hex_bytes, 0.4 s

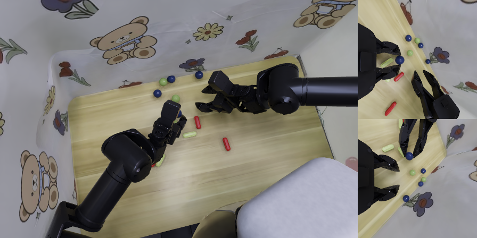R 86 882 282, -54 79 29, 47 0 88, 48. L -5 886 216, 26 76 59, 91 0 -41, 34. Camera 956, 0 98 22, 100 0 0

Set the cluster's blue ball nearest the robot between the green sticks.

8F673C8FA7C581084579564D9006EA7568038CCFFF
